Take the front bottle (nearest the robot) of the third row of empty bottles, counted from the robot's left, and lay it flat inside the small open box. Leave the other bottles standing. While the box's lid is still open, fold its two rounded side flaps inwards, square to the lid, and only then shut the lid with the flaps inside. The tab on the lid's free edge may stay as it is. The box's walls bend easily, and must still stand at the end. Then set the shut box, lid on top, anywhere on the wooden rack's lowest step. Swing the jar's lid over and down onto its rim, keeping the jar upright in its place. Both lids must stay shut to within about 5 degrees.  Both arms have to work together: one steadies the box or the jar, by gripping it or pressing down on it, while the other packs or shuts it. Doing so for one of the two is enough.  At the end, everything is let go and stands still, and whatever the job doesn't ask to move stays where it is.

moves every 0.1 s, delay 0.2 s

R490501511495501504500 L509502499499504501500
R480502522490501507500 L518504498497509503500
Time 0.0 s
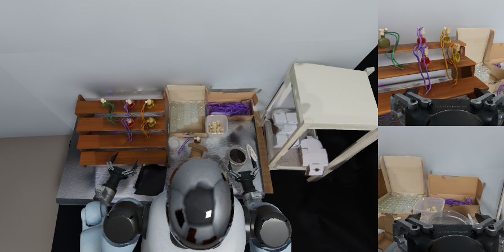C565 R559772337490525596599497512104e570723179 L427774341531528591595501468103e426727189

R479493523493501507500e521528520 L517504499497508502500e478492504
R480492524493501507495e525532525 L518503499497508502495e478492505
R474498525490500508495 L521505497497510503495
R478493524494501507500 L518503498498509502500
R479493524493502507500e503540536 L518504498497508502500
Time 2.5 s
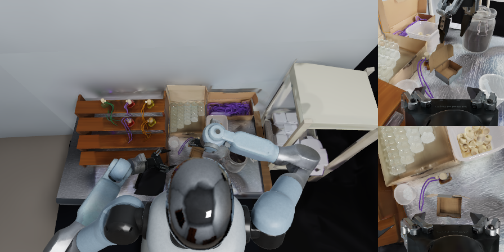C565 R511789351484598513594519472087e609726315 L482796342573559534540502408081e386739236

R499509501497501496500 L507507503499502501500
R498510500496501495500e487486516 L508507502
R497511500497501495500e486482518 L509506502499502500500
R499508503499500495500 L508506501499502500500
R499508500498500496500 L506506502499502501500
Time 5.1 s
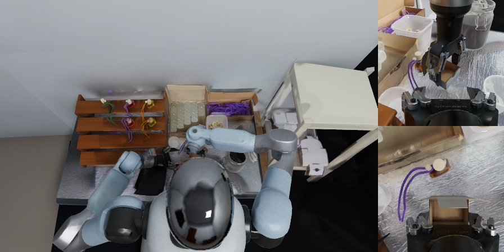C565 R508818350500600500595500468074e593721329 L490802345574562525532500405080e390746247

R500500499500500500495
R500500500500500500495
R500500500500500500495
R500500500500500500495
R500500500500500500495
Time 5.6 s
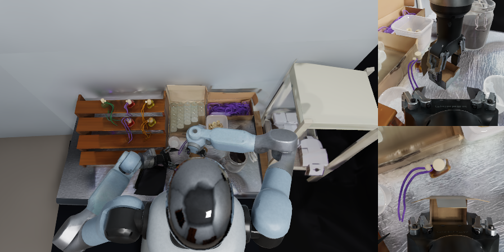C565 R508818350500600500595500468068e593721329 L490802345574562525532500405080e390746247

R500500500500500500495
R500500500500500500508
hold
R500496499500492500500
R500491498500484500500
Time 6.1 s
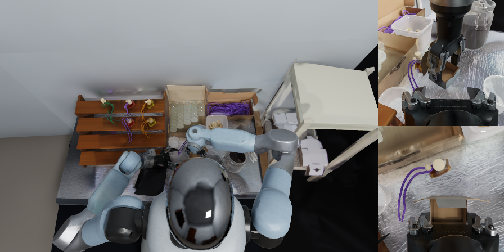C565 R508818350500600500595500468068e593721329 L490802345574562525532500405080e390746247

R500492499500481500500
R500496501501481500500
R500499500501481500500
R499499499500481500500e497486507
R499499500500481500500e497484508
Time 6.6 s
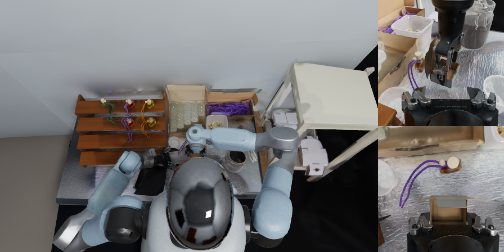C565 R508816349500600500600500496068e593718330 L490802345574562525532500405080e390746247

R500498501501480499500
R501502501501484499500
R499505499500488500500
R499506499500491500500
R500503501500495500500e496489506
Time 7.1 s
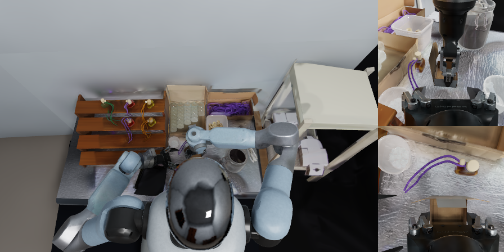C565 R508817349500600500596500527068e592713333 L490802345574562525532500405080e390746247

Re496489505
hold
hold
hold
R500500501500500500514
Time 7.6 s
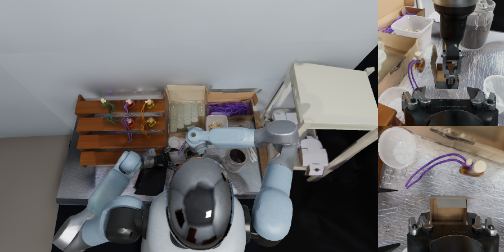C565 R508818348500600500594500533068e592711334 L490802345574562525532500405080e390746247

hold
hold
R500500500500500500495
R500500500500500500495
R500500500500500500495
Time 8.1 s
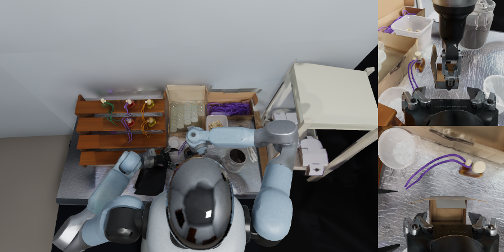C565 R508818349500600500594500533080e591711334 L490802345574562525532500405080e390746247

R499500500500500500495
hold
hold
hold
hold
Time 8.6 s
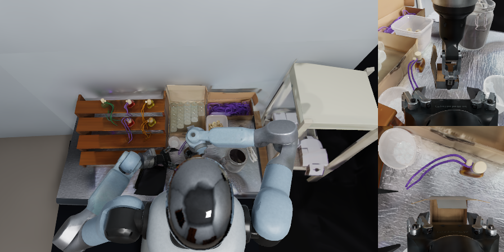C565 R508818349500600500594500533072e591710334 L490802345574562525532500405080e390746247

hold
R501500500500500500511
R501500500500500500511
R500500500500500500508
hold
hold
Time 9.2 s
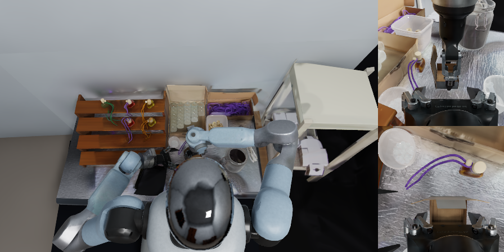C565 R508818349500600500594500533081e591710334 L490802345574562525532500405080e390746247

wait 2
R500485500501500500500
R500470500
R498461501503500502500
R497461502503500502500
R498462500502499501500e505470504
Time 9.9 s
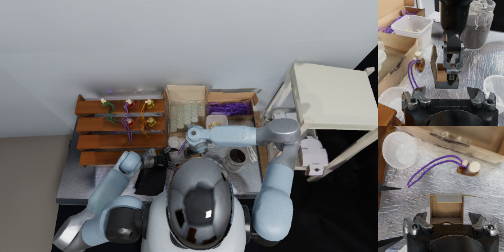C565 R508811348500600501595500532082e593706335 L490802345574562525532500405080e390746248

R497462502503499501500e503467505
R498465510507500502500 L509509503
R498468517509500503500 L517518505
R497480512506499503500 L514513504
R495488520509500503495 L511512504
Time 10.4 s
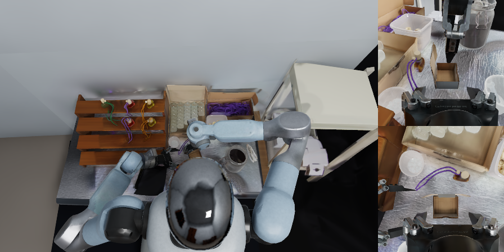C565 R508793351498600508595500532082e596695335 L493805345574562525532500405080e391748248

R494491529513501505495e504492498 L513515507
R495493522510500504495e504491499 L512513504
R497496523510500503495 L510511504500499500495
R494497530514500505495 L511512506501499501495
R497499520510500503495 L510508504
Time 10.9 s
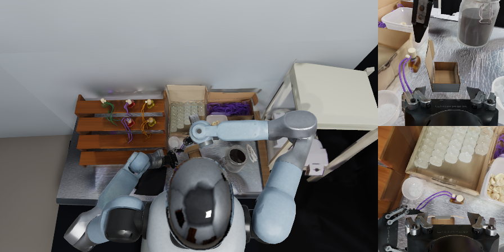C565 R505787363492596526595500532077e598691334 L499812347574562525532500405080e397753251

R496504518508500503495 L508507504500500500495
R492506529513500505495 L508509505
R496507521509501503495 L507507504
R497512518508501502495 L503502502500500500495
R493511526511500504495 L500500501501500500495
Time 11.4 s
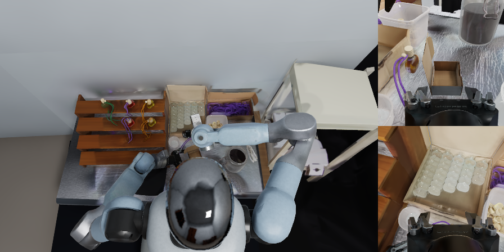C565 R503787377485588546595500531069e599694333 L504816348574562525533500405073e400756252

R496516521509500503495 L500500501500499500495
R499510511504500501495e500514497 L499500500500499500495
R498507509503500501495e500513498 L500499501500500500495
R497505513505500502495 L500498501500500500495
R497507513505500502495 L499499502500500500495
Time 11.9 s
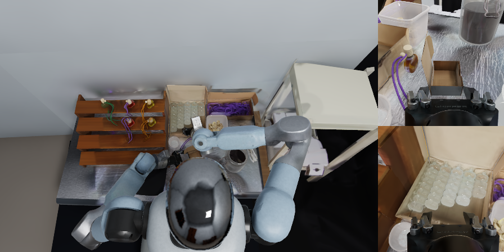C565 R501792386482580558595499531061e598700333 L504817348574562526533500406066e401757253

R498508508504500501495 L499500500500500500495
R498506507503500501495 L499500500500500500495
R498505506502500501495 L500500501500500500495
R498504506503500501495 L500500501500500500495
R498505506503500501495
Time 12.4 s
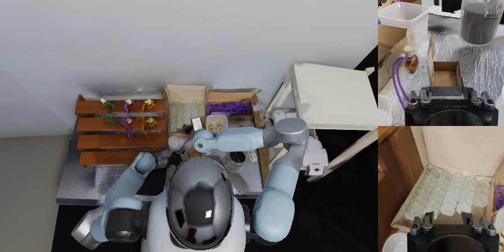C565 R499794391480575563595499531053e598704333 L504816348574562526533500406060e401757253

R498506505502500501495
R499503504501500500495 L500500500500500500508
R500501501500500500495
R500501500500500500495
R500501500500500500495
